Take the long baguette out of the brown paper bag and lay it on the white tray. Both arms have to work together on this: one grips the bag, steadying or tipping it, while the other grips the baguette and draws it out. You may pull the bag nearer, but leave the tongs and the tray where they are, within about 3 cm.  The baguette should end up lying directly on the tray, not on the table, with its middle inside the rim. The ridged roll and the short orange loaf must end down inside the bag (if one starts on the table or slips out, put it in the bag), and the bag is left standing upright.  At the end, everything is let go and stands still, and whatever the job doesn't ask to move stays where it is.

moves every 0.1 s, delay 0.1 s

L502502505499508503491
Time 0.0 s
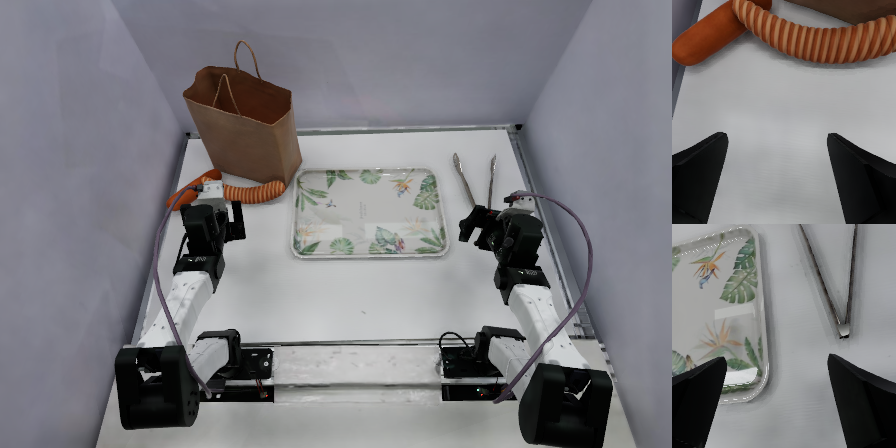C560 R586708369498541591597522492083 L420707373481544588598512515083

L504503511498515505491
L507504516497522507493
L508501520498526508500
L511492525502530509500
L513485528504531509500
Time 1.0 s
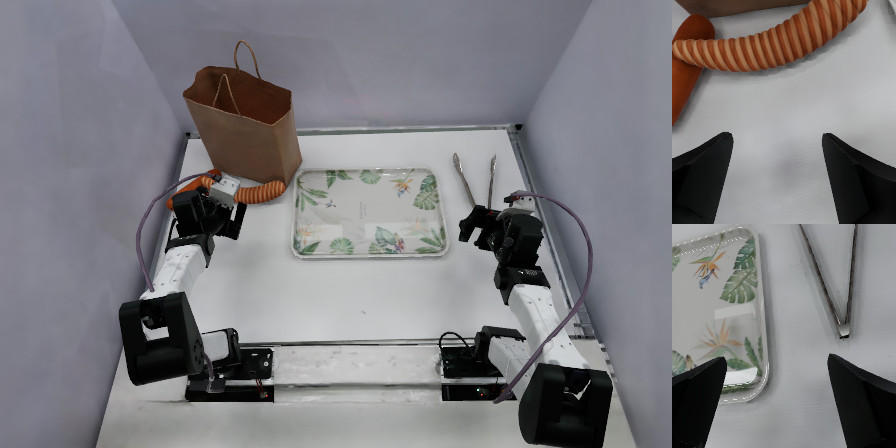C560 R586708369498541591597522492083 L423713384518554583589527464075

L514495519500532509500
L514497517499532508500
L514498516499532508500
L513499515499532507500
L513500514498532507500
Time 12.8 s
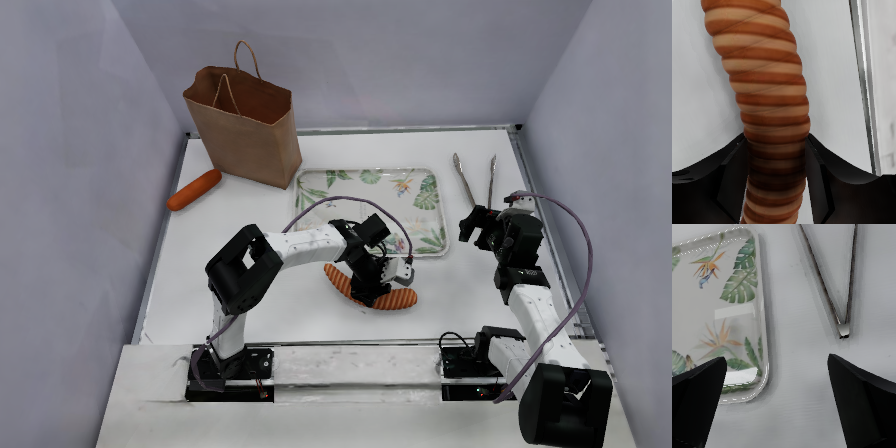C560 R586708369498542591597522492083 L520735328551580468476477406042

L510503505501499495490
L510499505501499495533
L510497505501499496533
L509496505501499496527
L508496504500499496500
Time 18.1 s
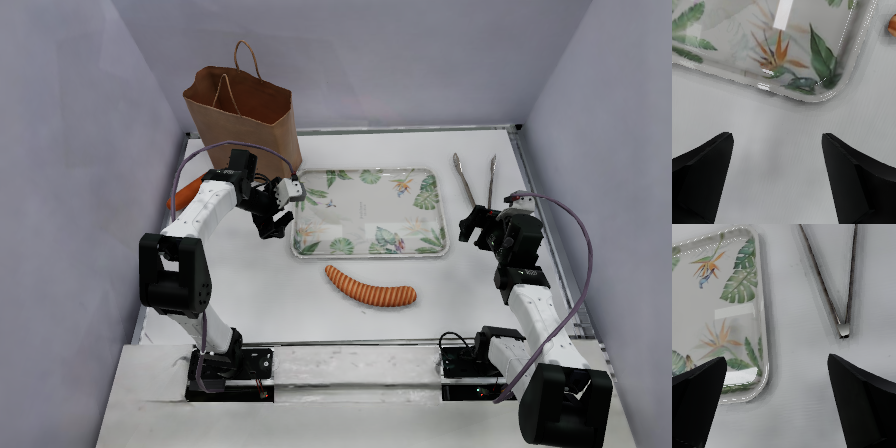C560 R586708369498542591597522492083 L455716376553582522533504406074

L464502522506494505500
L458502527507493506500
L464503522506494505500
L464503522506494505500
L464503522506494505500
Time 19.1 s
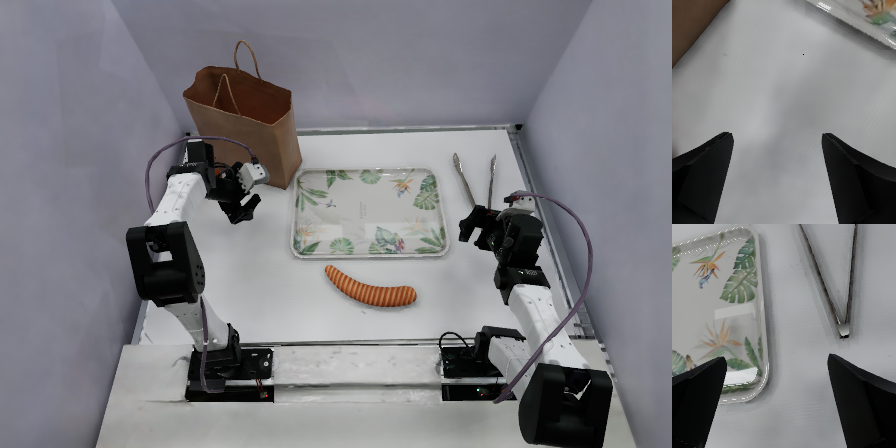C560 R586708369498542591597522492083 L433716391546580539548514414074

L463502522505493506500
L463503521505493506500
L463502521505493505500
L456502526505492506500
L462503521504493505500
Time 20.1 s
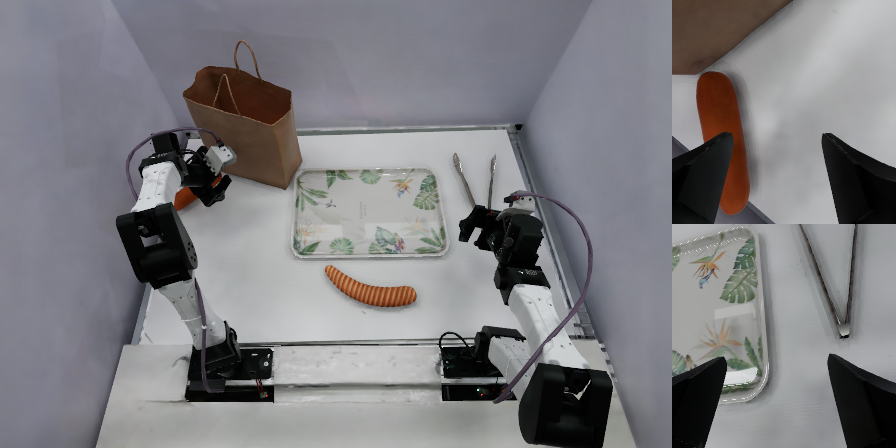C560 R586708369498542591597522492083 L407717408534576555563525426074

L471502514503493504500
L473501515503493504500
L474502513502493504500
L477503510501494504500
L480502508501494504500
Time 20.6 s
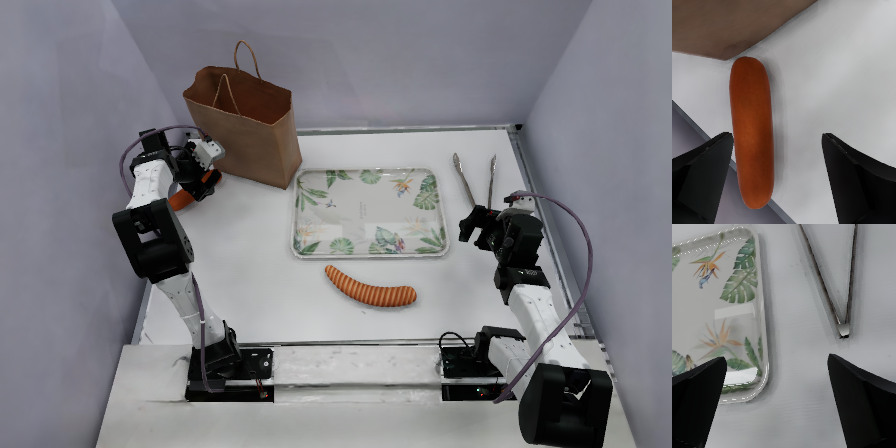C560 R586708369498542591597522492083 L401717412531575559566528430074

L481502507501495504500
L482502506501495504500
L481502507501495504500
L481503507501494504500
L483503505500495503500
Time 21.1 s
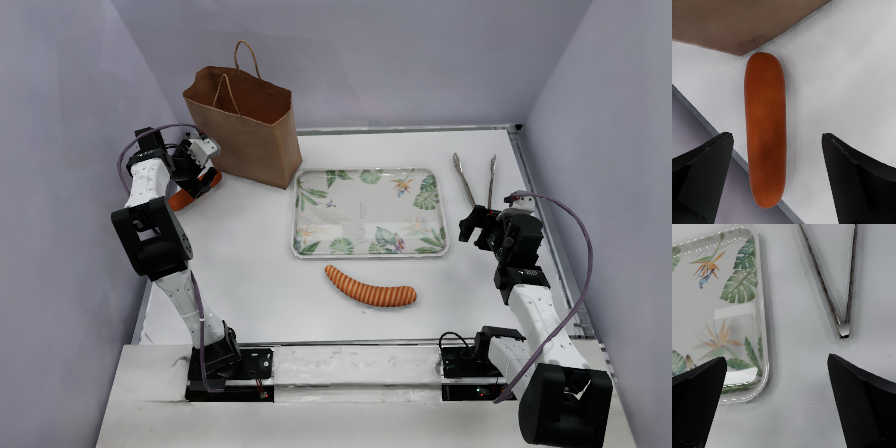C560 R586708369498542591597522492083 L397717414529574561567530432074

L486503503500495503500
L488502502500496503500
L490503501499496503500
L490503501499497503500
L490503501499497503500
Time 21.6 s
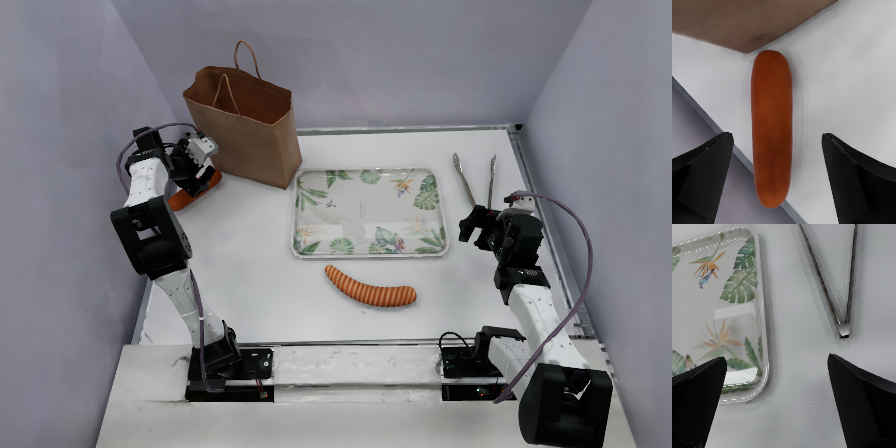C560 R586708369498542591597522492083 L396717415528574562568530433074

L491503500500497503500
L493502499500498503500
L496501500
L500502499
L502502498
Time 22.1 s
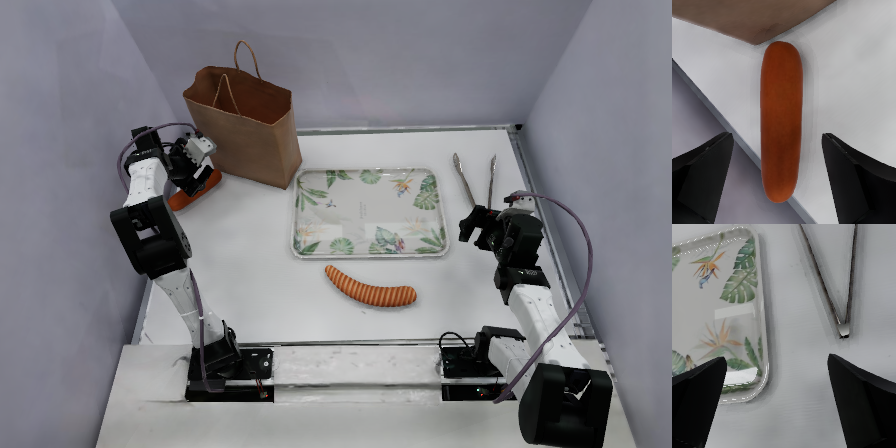C560 R586708369498542591597522492083 L393717416524574562569532435074

L502502498
L503502497
L503501498
L503500498
L502498500
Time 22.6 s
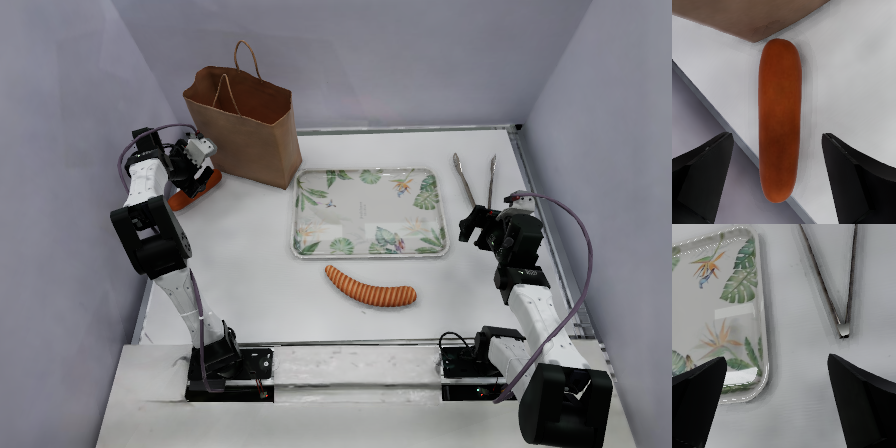C560 R586708369498542591597522492083 L393718415524575562569532435074

L502498500
L502497500
L501497500
L497509503500500499495
L493521505500500499495
L491531508
L490539508
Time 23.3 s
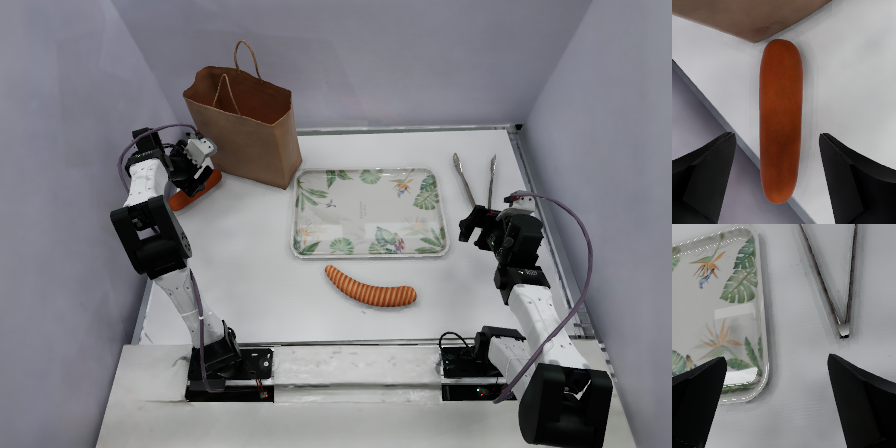C560 R586708369498542591597522492083 L393719416523574563569533436070

L491539506
L493533506
L494524507
L495520507
L495520505
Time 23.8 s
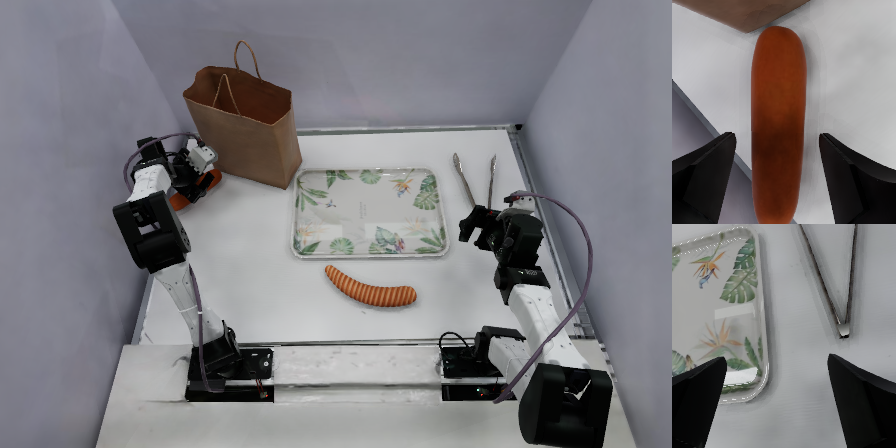C560 R586708369498542591597522492083 L390729418523575562570532436070

L496519504
L497519503
L498519503
L498519503
L498518502
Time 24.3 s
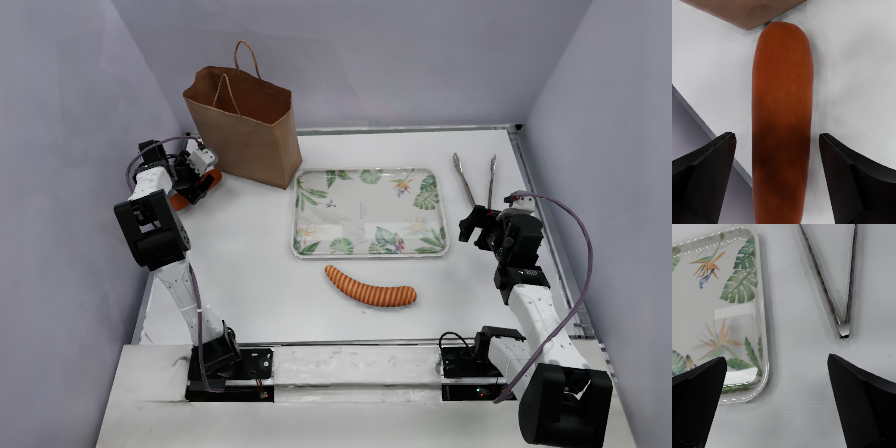C560 R586708369498542591597522492083 L389732419523575562570532436070

L498516501
L499513501
L500511500500502499493
L501511500500502499493
L501511500500502498486
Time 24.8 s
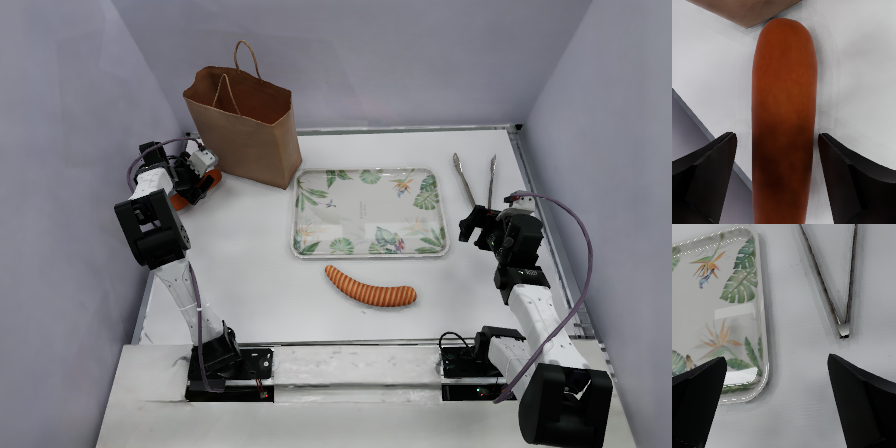C560 R586708369498542591597522492083 L388734419522575563570533436063

L501510500499502498486
L501509500499501498486
L500506500500501499486
L500501501500501499486
L501499500500500499486
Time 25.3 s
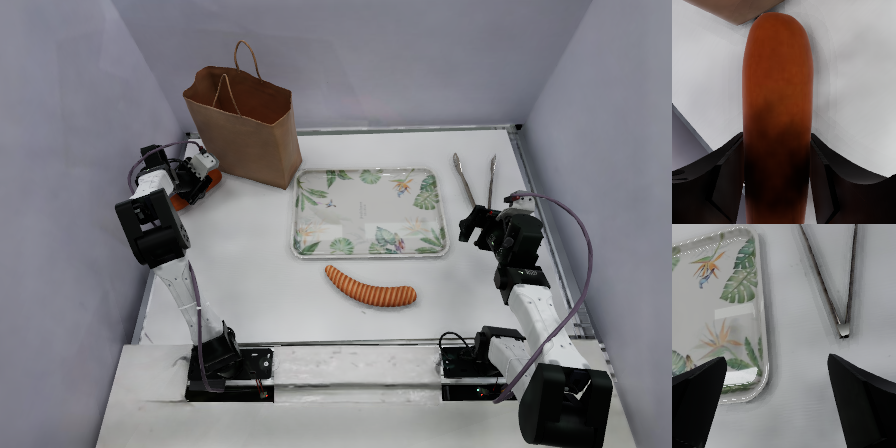C560 R586708369498542591597522492083 L388737419524575562569532435042

L501499500500500499486
L501499500500500500486
L501499500500500500486
L501499500500500500493
L501499500500500500493
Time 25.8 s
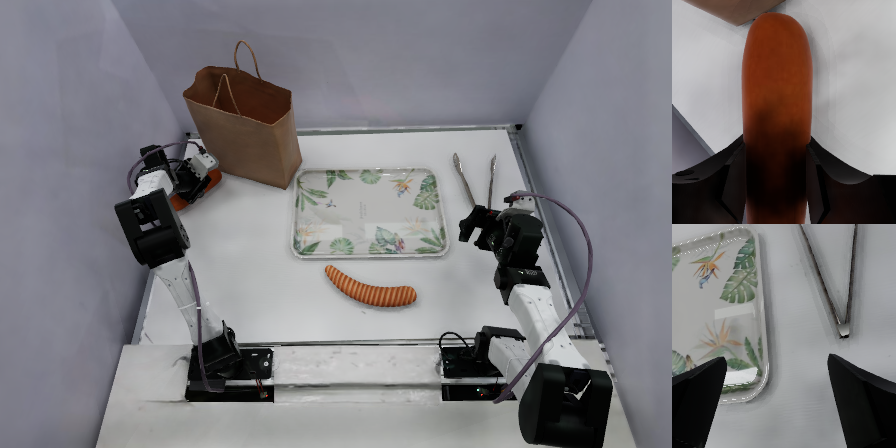C560 R586708369498542591597522492083 L389737419524575562569531435039

L501499500500500500493
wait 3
L507480490
L513462479
L523452466499502500490
L530443457499504500490
L534451460501507501490
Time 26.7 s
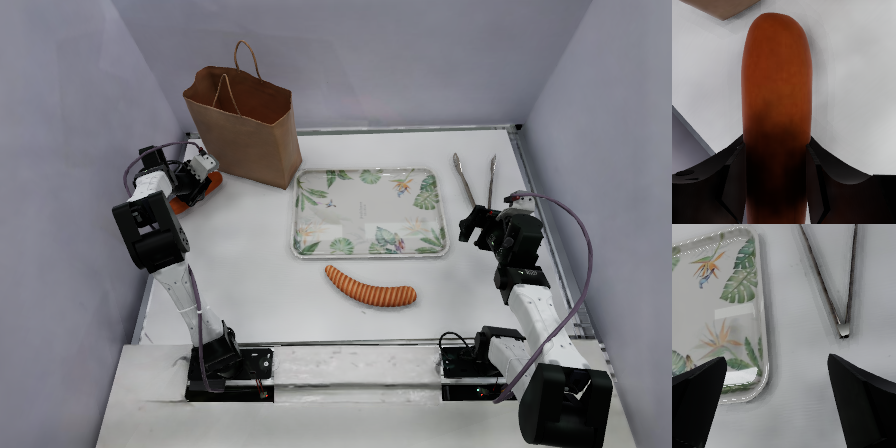C560 R586708369498542591597522492083 L392730411525576560569529434038

L539467462500511500490
L542485463498513500490
L542495462496514499490
L541495461497514499490
L541490462498514500490
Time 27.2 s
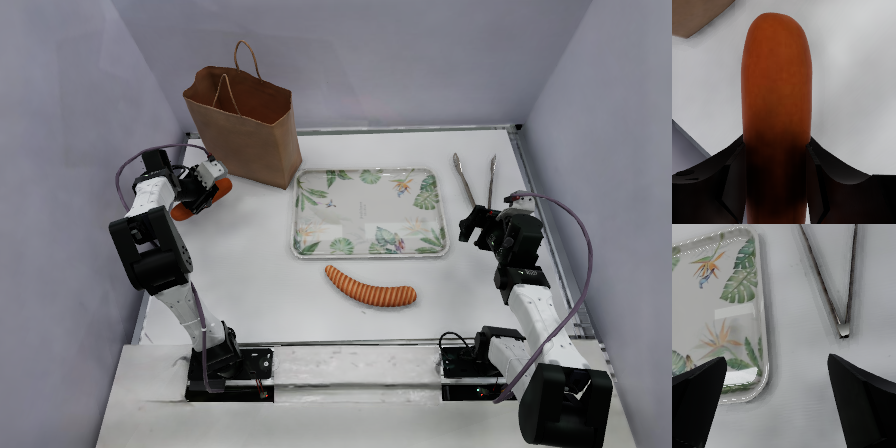C560 R586708369498542591597522492083 L405724398533577554561526425038

L530487474500511500490
L531488474501511500490
L531491472500511500490
L537495463498513499490
L530492473499511500490
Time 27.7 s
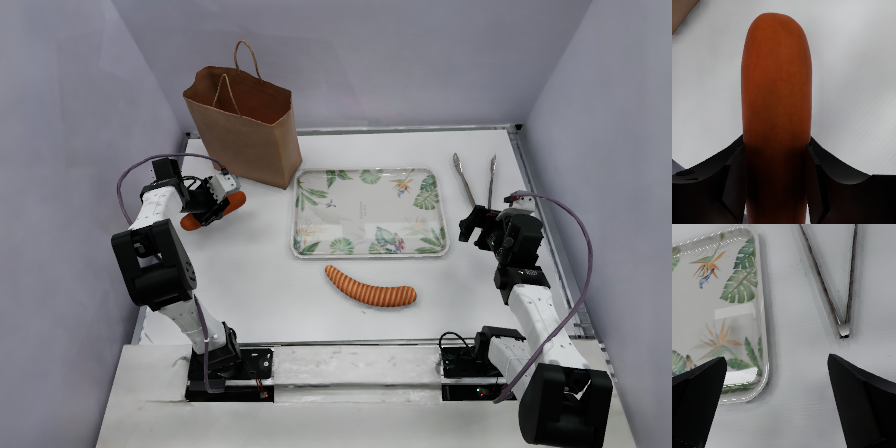C560 R586708369498542591597522492083 L416723387540578548551525418038

L531491473500511499490
L532493470499511499490
L538496462498513499490
L530495470498510499490
L530494471499511499490
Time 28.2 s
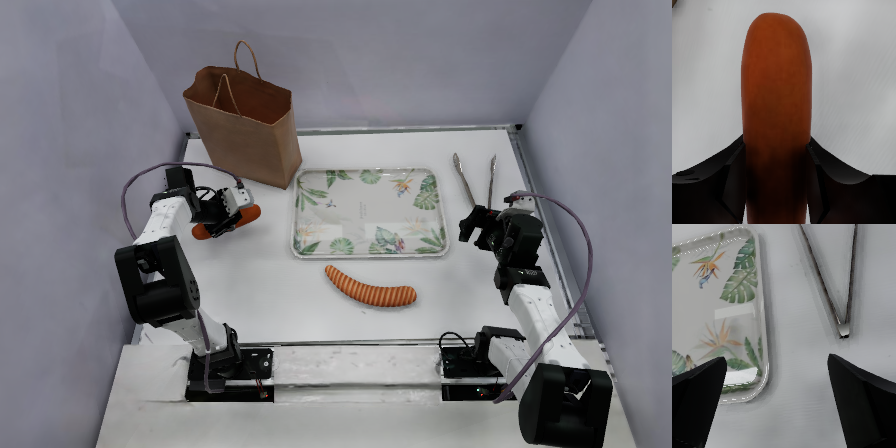C560 R586708369498542591597522492083 L427721378546578542540523411038

L530496469498511499490
L536498461497513499490
L530497468497510499490
L529496468498510499490
L529497467497510499490
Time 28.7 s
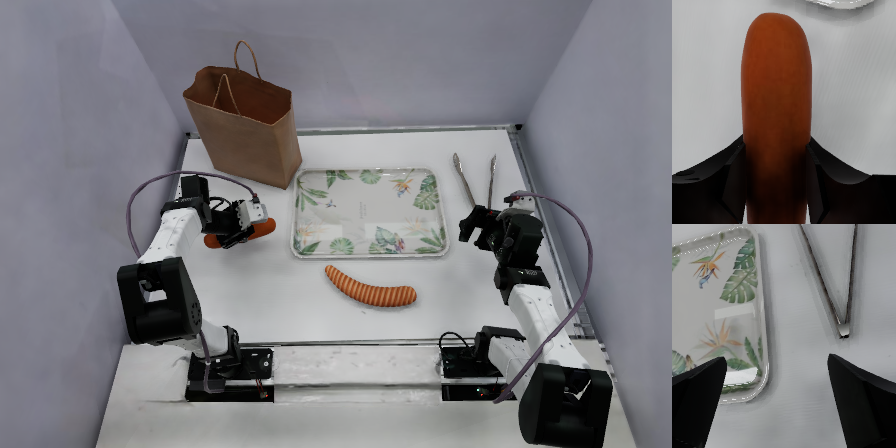C560 R586708369498542591597522492083 L436720369551578536530523407038

L536500460496512498490
L528499468496510499490
L527498468497509499490
L528499466496510499490
L534501459495511499490
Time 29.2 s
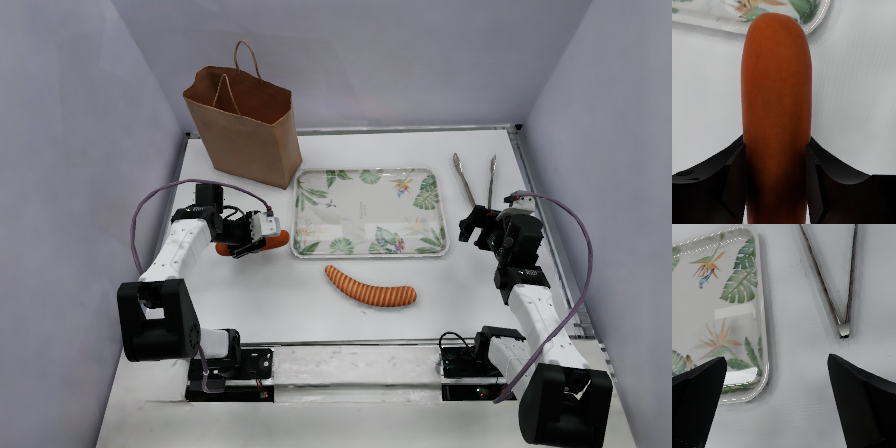C560 R586708369498542591597522492083 L447720360555579527518521404038

L526500467496508499490
L524500467495507499490
L524502466494507499490
L531503459494510499490
L524502466494507500490
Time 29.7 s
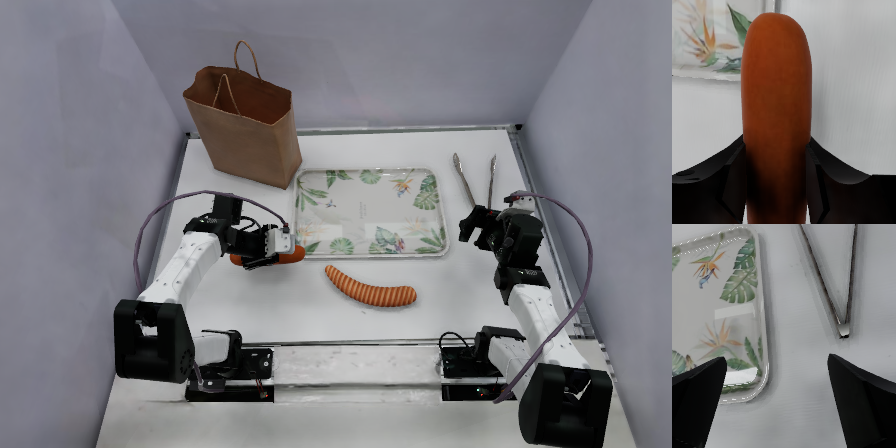C560 R586708369498542591597522492083 L458719349560578517504519402038

L522501467495506500490
L523501467494506500490
L528503461494509501490
L520503470495506501490
L518503471496504502490
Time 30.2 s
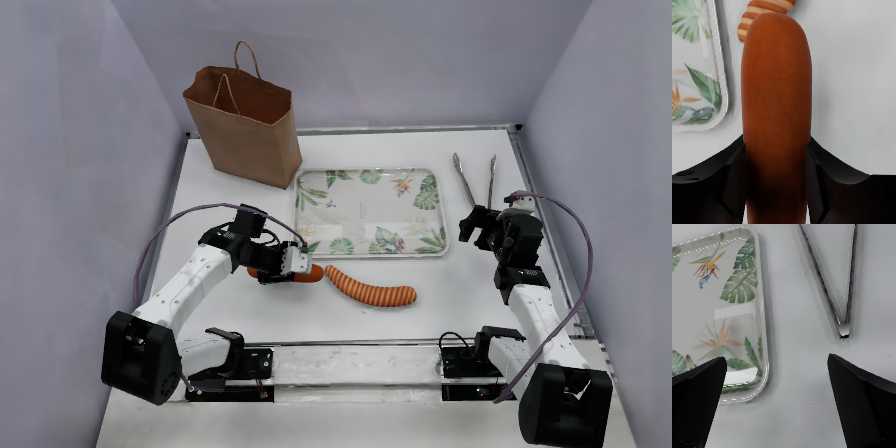C560 R586708369498542591597522492083 L470718337563577505489516402038

L519504471496504502490
L525504466496507502490
L518502476498504502490
L517506480499502502490
L519510480500502502490
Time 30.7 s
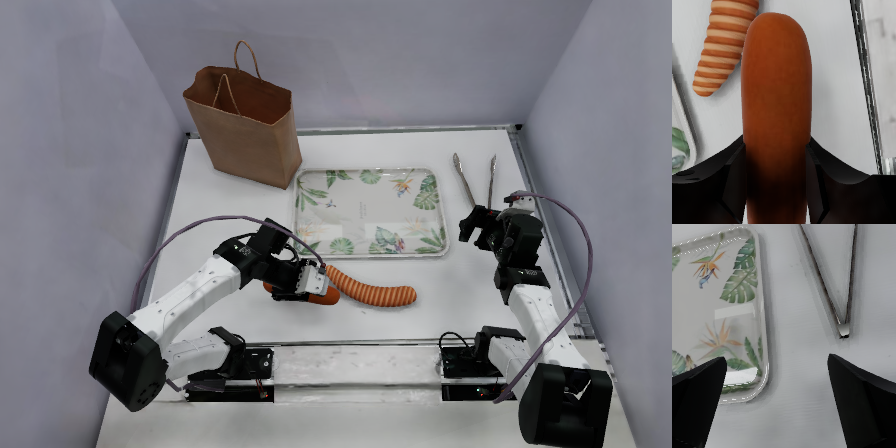C560 R586708369498542591597522492083 L479719326563577494480510403038

L520510480500503502490
L519516483
L515521491502498501490
L511523494502497501490
L510523497503496501490
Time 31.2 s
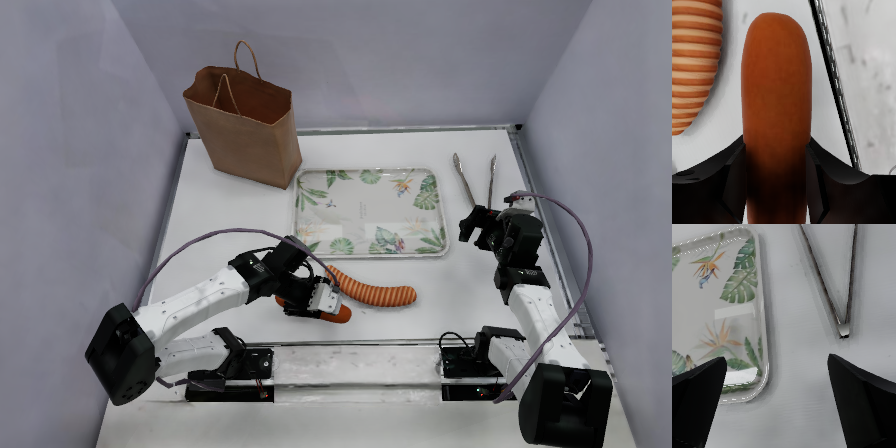C560 R586708369498542591597522492083 L485725316561578487472507404038

L510518502504496500490
L509517503504496500490
L508515503504496500490
L506513504504496500490
L505512505504497500490
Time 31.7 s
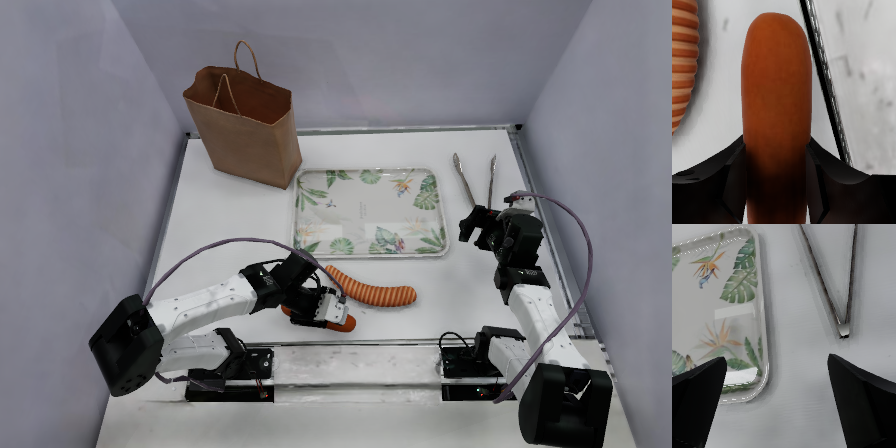C560 R586708369498542591597522492083 L488731314562578488473507404038

L503511506503497500490
L502512506503497501490
L501512504503497501490
L501510504503497501490
L501507504503498500540
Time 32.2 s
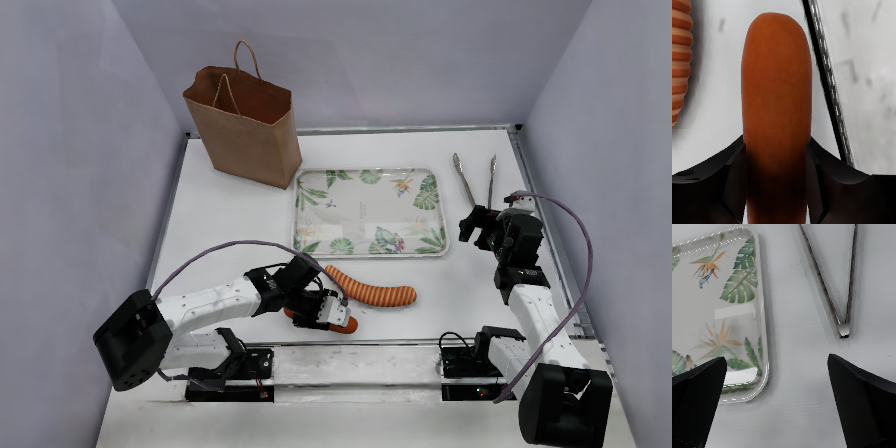C560 R586708369498542591597522492083 L489734314562578489474507404038

L501504505503498500540
L500503505503498501539
L499503504503498501509
L498504503503498501505
L498503503502498501500
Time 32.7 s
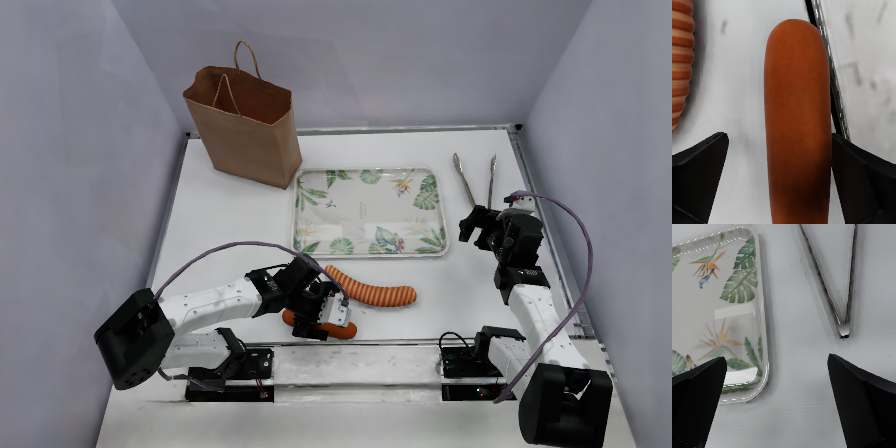C560 R586708369498542591597522492083 L489735315562578490474509404083

L498502502
L500500502
L501499502
hold
hold
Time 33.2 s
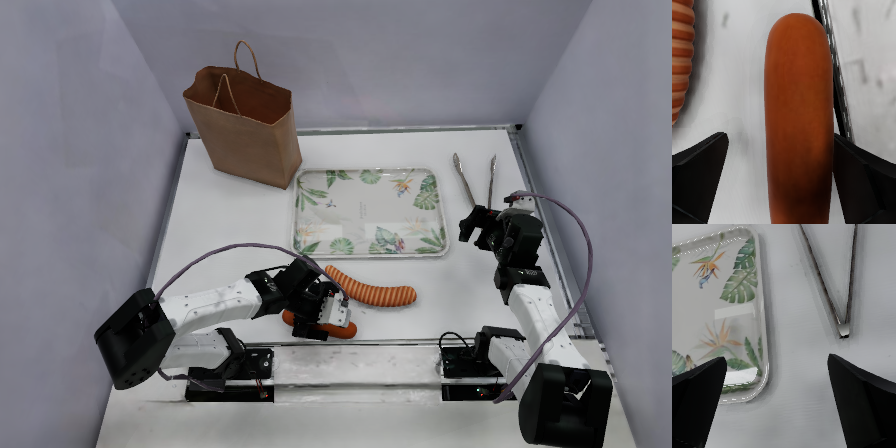C560 R586708369498542591597522492083 L489735315562578492476510403083

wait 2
L500477498
L499455495
L495437500501498499462
L491430505502496498462
L475447517501491499472
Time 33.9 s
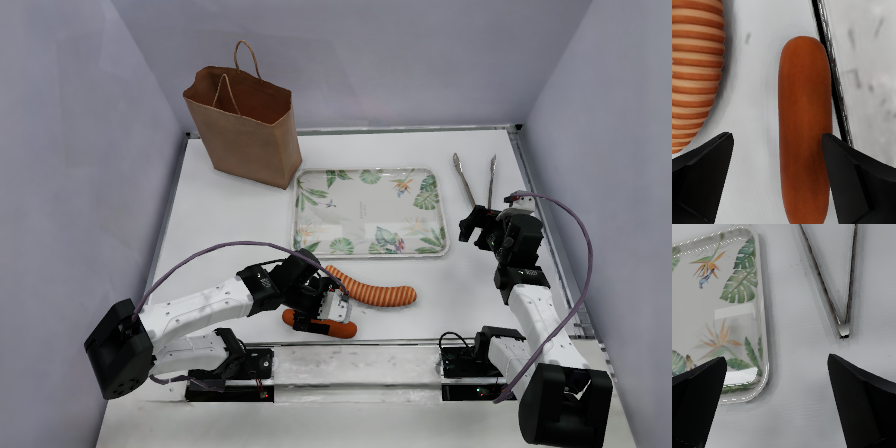C560 R586708369498542591597522492083 L491719317567574496477517404047

L462463526499488500500
L459475533499487499500
L466476529501490496500
L475475525502494494500
L486480513501499494500
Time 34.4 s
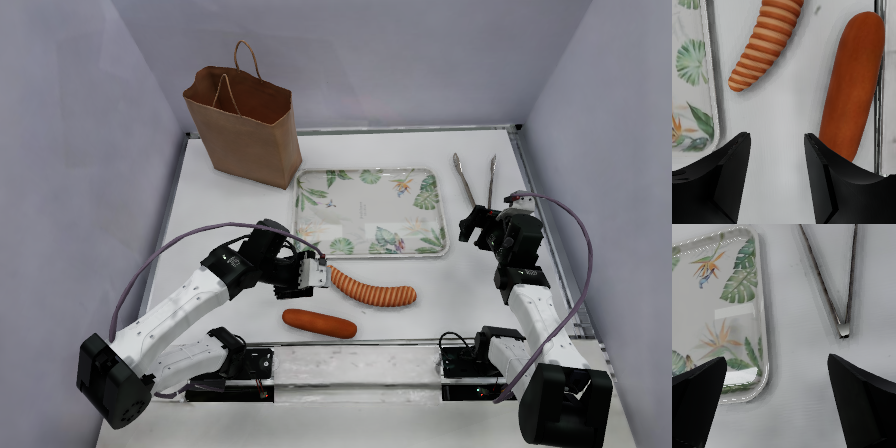C560 R586708369498542591597522492083 L478708331567573514499520402045

L487478515502499493500
L487477518503498492500
L482475525503495491500
L480472531504493491500
L482472530504494490500
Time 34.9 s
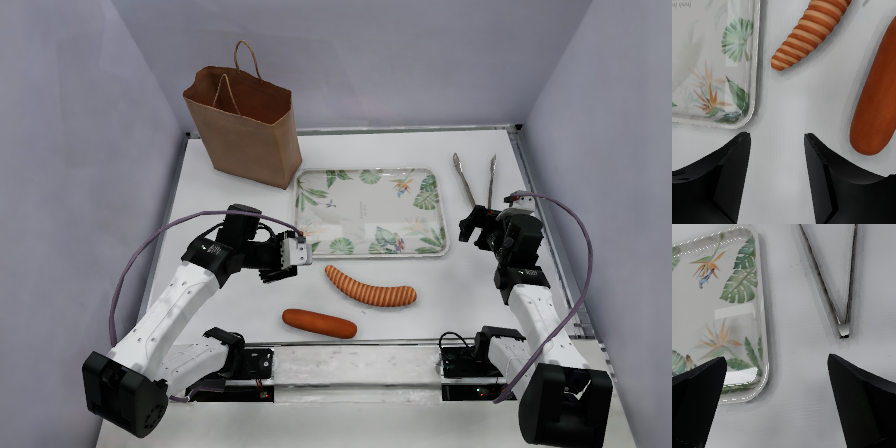C560 R586708369498542591597522492083 L470702342569567527513525404045

L483473529504494490500
L483472530505494490500
L483471532506494490500
L483469534507494489500
L491475525506497491500
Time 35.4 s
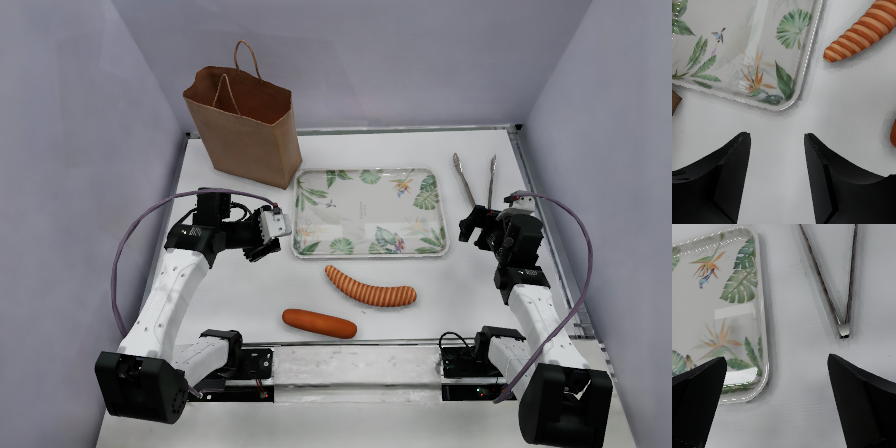C560 R586708369498542591597522492083 L460695355569560540529527408045

L491474526507497491500
L490472528507496491500
L483468535508493490500
L479466540509491489500
L480466539509491489500
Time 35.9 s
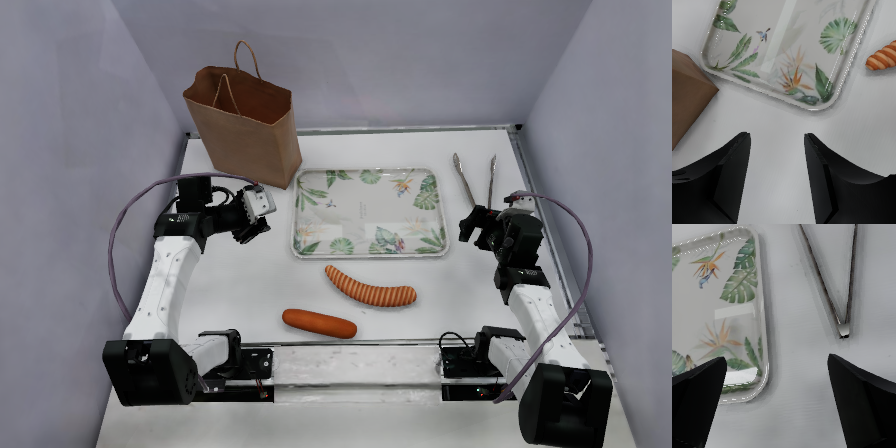C560 R586708369498542591597522492083 L453689366568553551540531414045

L481466539508491489500
L489471528507495491500
L488471529507494491500
L486471530507493491500
L480467537508491490500
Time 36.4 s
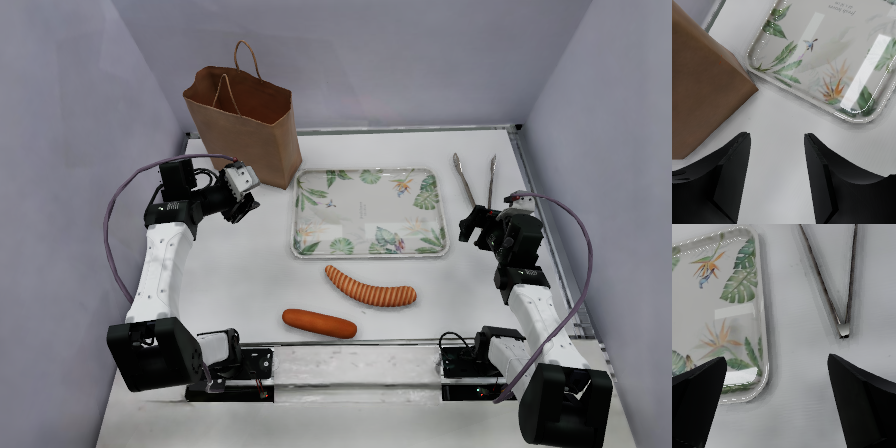C560 R586708369498542591597522492083 L447682377565544562553532421045

L484472530507494492500
L484471530507493492500
L483470530508493491500
L478466536509491491500
L482472529508493493500
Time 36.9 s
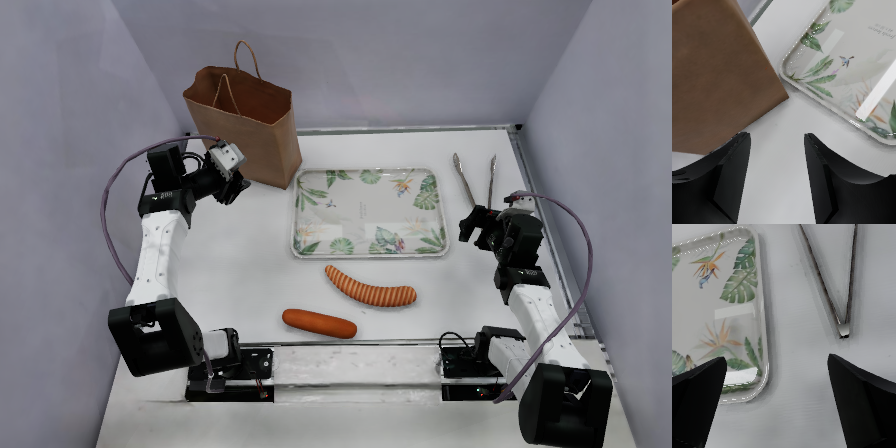C560 R586708369498542591597522492083 L440676389560535572565531430045

L482471530507493493500
L481469531508492493500
L474466538509489492500
L478473530507491494500
L476473530507490494500
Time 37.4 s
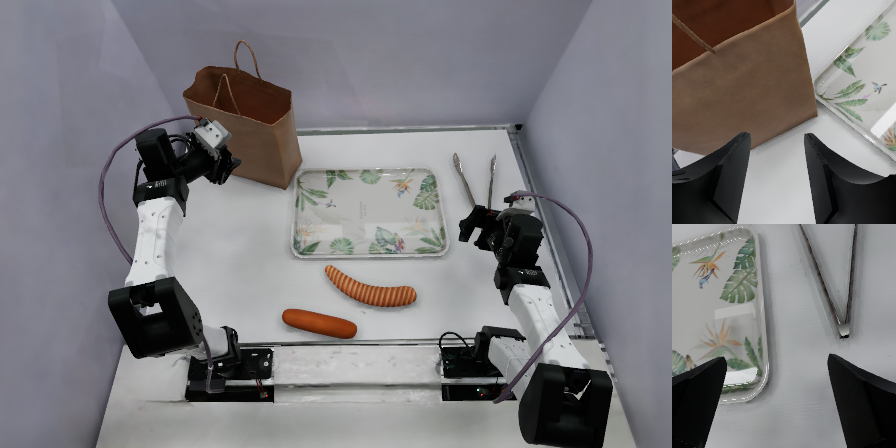C560 R586708369498542591597522492083 L434670400555526579574529439045

L475471532507489494500
L471467536508487494500
L474472530507489495500
L476476526506489496500
L479477522506491497500
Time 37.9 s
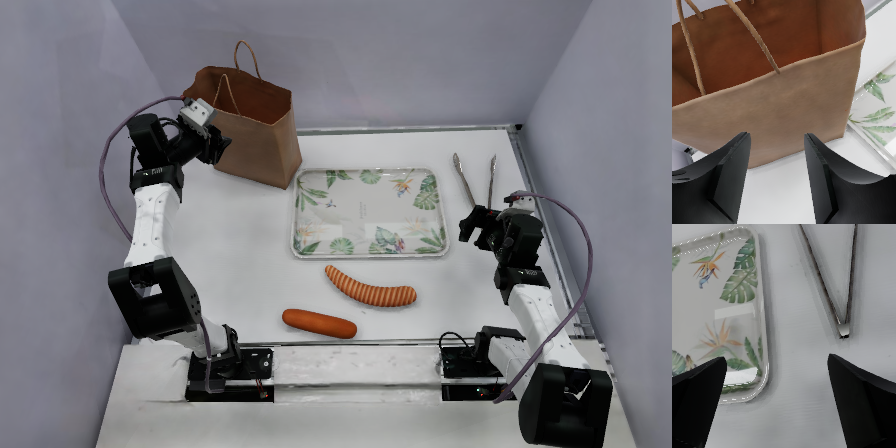C560 R586708369498542591597522492083 L428664410548519585581526448045

L479477522506491497500
L480479520506492497500
L481482516505493498500
L483483514505493498500
L484482512505494499500
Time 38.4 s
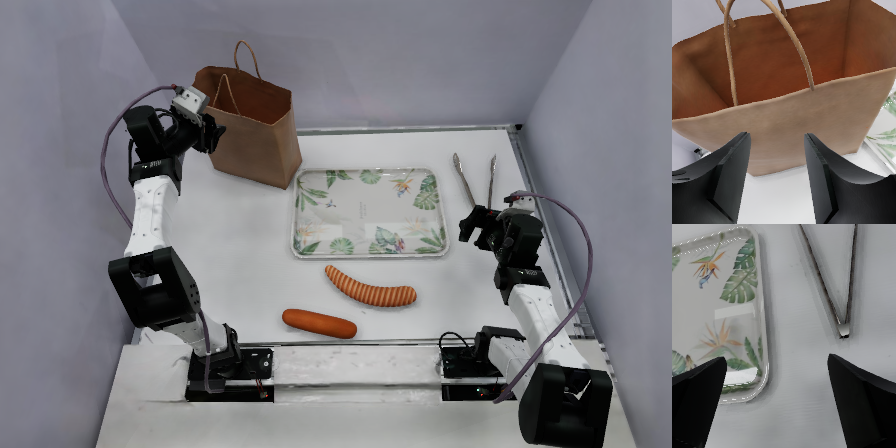C560 R586708369498542591597522492083 L425661416543515589585524454045

L485483512505494499500
L485483512505495499500
L485484512505495499500
L486486509504495500500
L487487507504496500500
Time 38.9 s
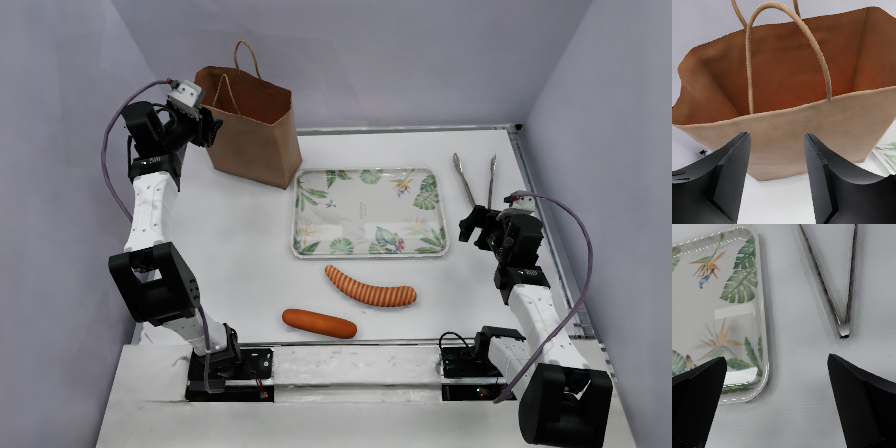C560 R586708369498542591597522492083 L423659419540513591587523458045

L489488504503497501500
L490487504504497501500
L490488504503497501500
L490489504503497501500
L491490503503498501500
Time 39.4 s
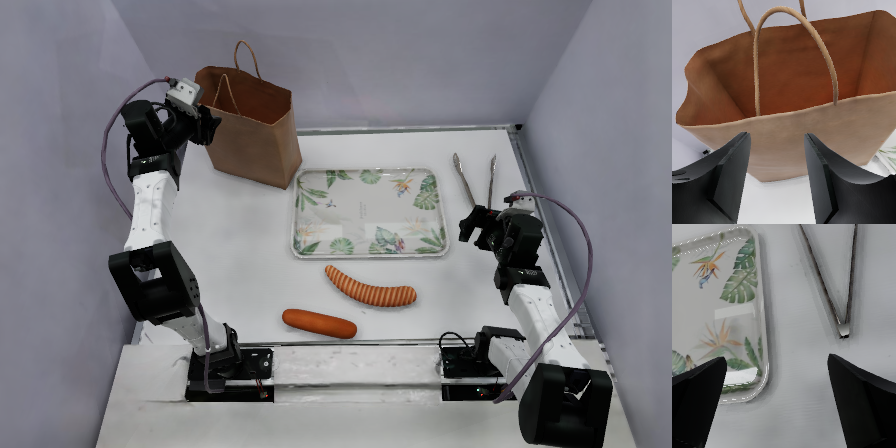C560 R586708369498542591597522492083 L421657419539512591588524459045

L494495502
L498499501
hold
hold
hold
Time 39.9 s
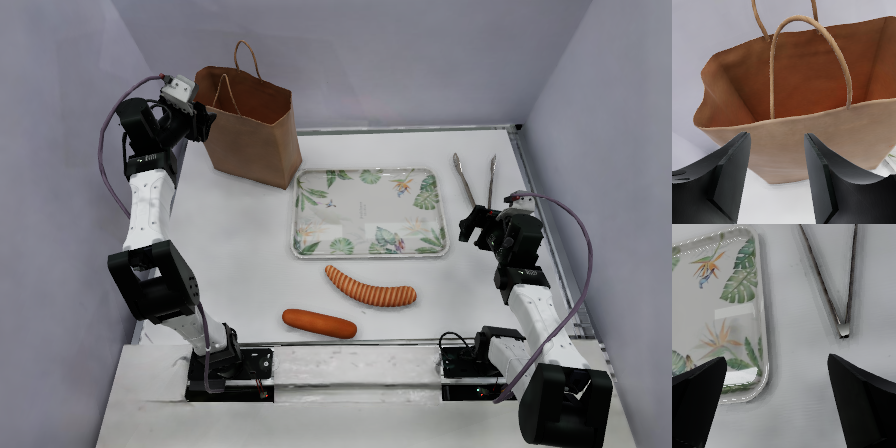C560 R586708369498542591597522492083 L420656420537510592589526461045

hold
L503500511
L505500522501501502500
L507501530
L509505529
L511504519
L511501515
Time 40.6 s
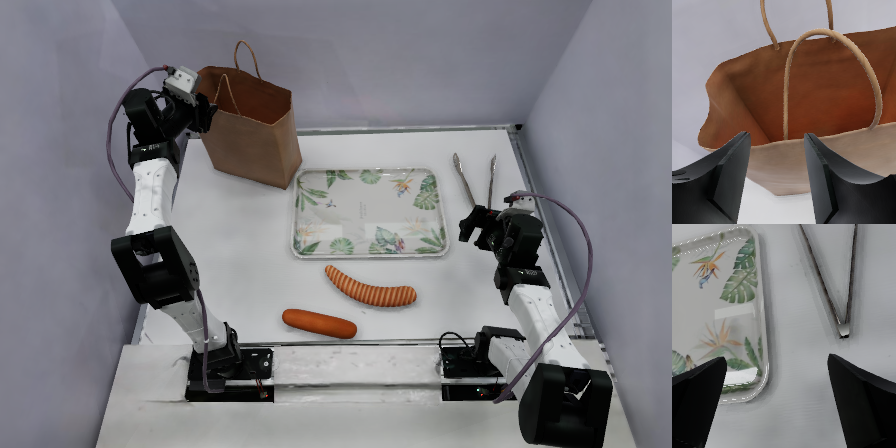C560 R586708369498542591597522492083 L420658429537510592589526461045

L509498512
L509498513
L509501510
L509503508
L508502507
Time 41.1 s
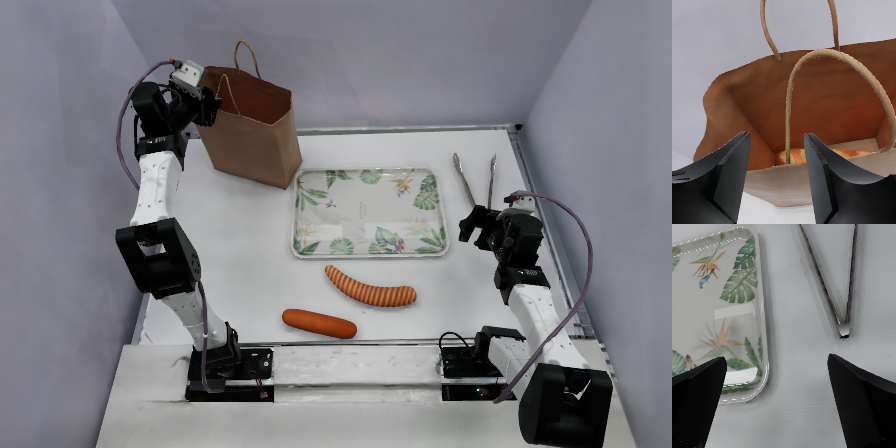C560 R586708369498542591597522492083 L421657434537510592589527462045

L509501508
L509501509
L510503509
L509503506
L508502503
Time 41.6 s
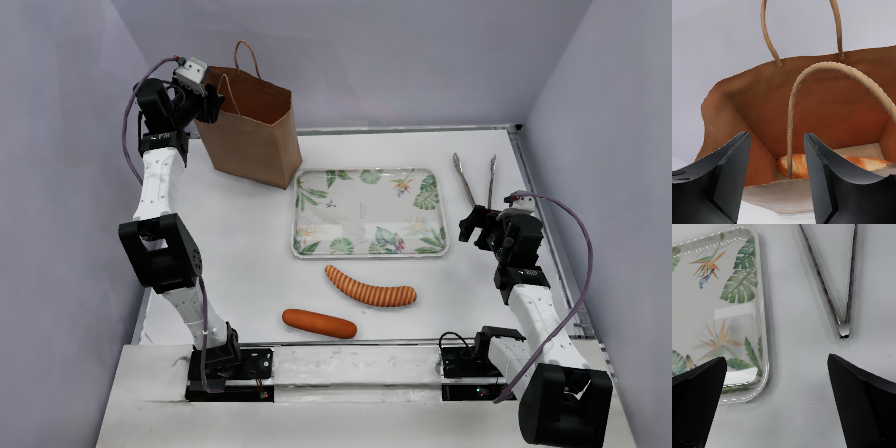C560 R586708369498542591597522492083 L422658437537509593588527462045

L507501501
L506500500
L506501500
L506502500
L506503500
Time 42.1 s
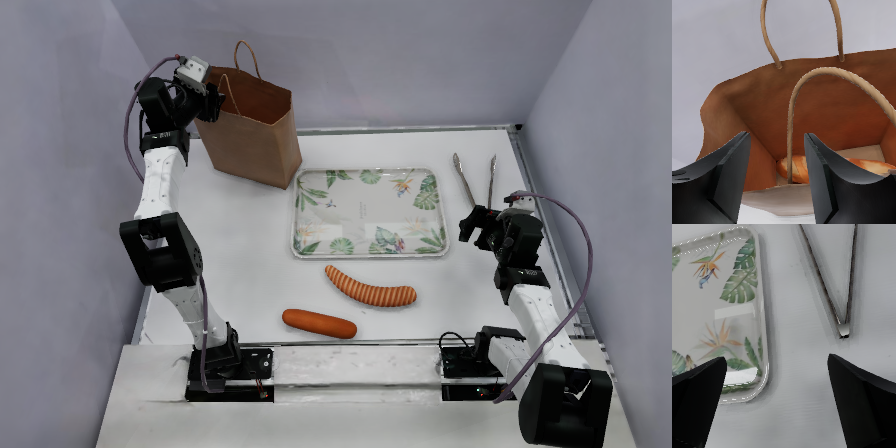C560 R586708369498542591597522492083 L423657437537509593588528462045

L505503500
L502504500
L500503499
L499502500
hold
